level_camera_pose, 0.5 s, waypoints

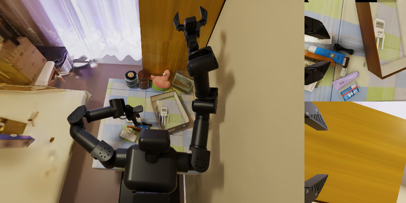R 200 536 819, -5 -13 99, 96 -27 2, 108. L -87 1308 484, 34 94 2, 9 -1 -100, 61. Camera 1429, 2 89 45, 100 -2 0
R550634455495487599596473502108 L478827371534594502509499400061

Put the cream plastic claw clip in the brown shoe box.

L458832356529595488464499407057
